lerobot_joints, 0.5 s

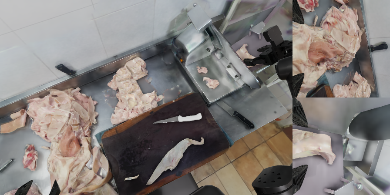R joints -14 -66 -13 -86 -9 64 48, 478 -689 223, 56 -16 -81, 11 -96 26, 78. L joints 18 20 45 -133 -3 54 -71, 376 424 179, 75 -35 -57, -42 -91 2, 95. Camera 227 33 964, 34 -16 -93, -43 -90 0
{"right_j1.pos": -13.7, "right_j2.pos": -65.8, "right_j3.pos": -12.8, "right_j4.pos": -86.3, "right_j5.pos": -9.3, "right_j6.pos": 64.3, "right_j7.pos": 47.6, "right_grip.pos": 82, "left_j1.pos": 18.0, "left_j2.pos": 20.1, "left_j3.pos": 45.0, "left_j4.pos": -133.1, "left_j5.pos": -2.9, "left_j6.pos": 54.3, "left_j7.pos": -70.7, "left_grip.pos": 100}

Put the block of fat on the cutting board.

{"right_j1.pos": -14.6, "right_j2.pos": -66.1, "right_j3.pos": -10.5, "right_j4.pos": -86.6, "right_j5.pos": -1.2, "right_j6.pos": 64.2, "right_j7.pos": 55.8, "right_grip.pos": 83, "left_j1.pos": 18.0, "left_j2.pos": 20.1, "left_j3.pos": 45.0, "left_j4.pos": -133.1, "left_j5.pos": -2.9, "left_j6.pos": 54.3, "left_j7.pos": -70.7, "left_grip.pos": 100}
